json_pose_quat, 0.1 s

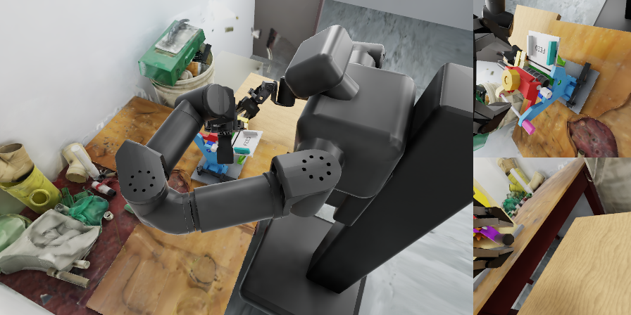R 393 -243 56, 41 71 -58, -78 -6 -62, 34. L 316 -14 293, 27 -44 -86, 88 48 2, 82. Camera -1 540 1028, 25 -52 -82, -90 -44 0
{"right": {"position": [0.393, -0.243, 0.056], "rotation": [0.458, -0.725, 0.512, 0.044], "gripper": 0.034}, "left": {"position": [0.316, -0.014, 0.293], "rotation": [0.237, 0.495, 0.826, -0.127], "gripper": 0.082}}

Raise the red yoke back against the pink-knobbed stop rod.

{"right": {"position": [0.372, -0.269, 0.087], "rotation": [0.460, -0.725, 0.511, 0.025]}, "left": {"position": [0.317, -0.014, 0.293]}}
